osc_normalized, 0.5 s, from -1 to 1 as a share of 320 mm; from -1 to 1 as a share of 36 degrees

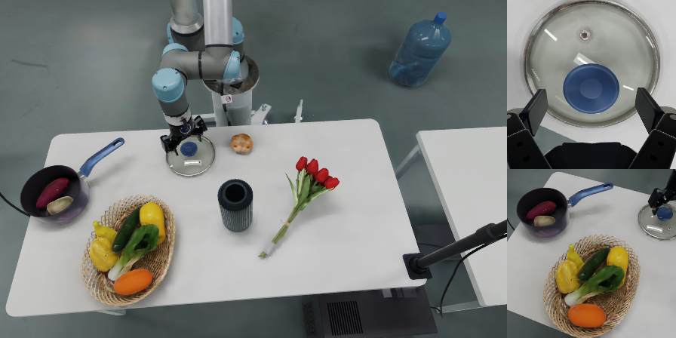R 418 49 60, -1 0 -100, 86 -50 -1, 88. Camera 855 470 960, -44 -18 -88, -40 91 1

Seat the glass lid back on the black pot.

[0.001, 0.001, -0.035, 0.000, 0.000, 0.000, -0.08]
